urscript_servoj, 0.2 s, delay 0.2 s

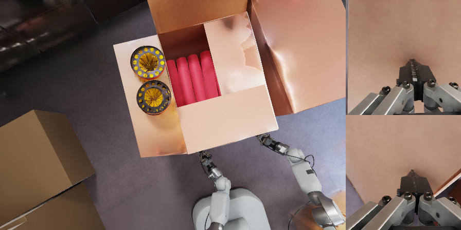R joints -37 63 0 24 6 36 -33, 576 -277 426, 68 53 -50, 71 -64 29, 0. L joints 47 -90 17 -39 -56 -42 -29, 569 120 428, 89 26 -38, 41 -82 40, 0. Camera 723 268 1794, 8 -2 -100, -24 -97 0
servoj([-0.6482, 1.0994, 0.0014, 0.4252, 0.1066, 0.6209, -0.5806]) # right
rq_move(255) # right
servoj([0.8171, -1.5776, 0.2903, -0.6844, -0.9809, -0.7285, -0.5047]) # left
rq_move(255) # left

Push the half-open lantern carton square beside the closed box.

servoj([-0.6260, 1.0997, 0.0179, 0.4176, 0.1181, 0.6373, -0.5637]) # right
servoj([0.8012, -1.5838, 0.2983, -0.6881, -0.9672, -0.7384, -0.4870]) # left
